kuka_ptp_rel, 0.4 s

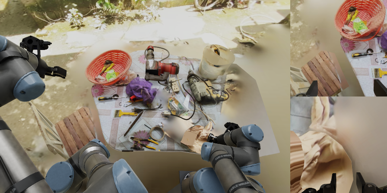R joints -99 -66 -160 -38 103 25, 215 -414 34, 14 21 -97, -54 -80 -25, 35. L joints -45 -54 -111 -86 71 41, 370 366 417, 45 -1 -89, 1 -100 1, 87. Camera -105 -34 973, 57 0 -82, 3 -100 1

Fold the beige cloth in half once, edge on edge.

R: PTP_REL {A1 0.03, A2 -0.84, A3 -0.33, A4 1.18, A5 0.00, A6 0.03}
R: GRIP(35.4)
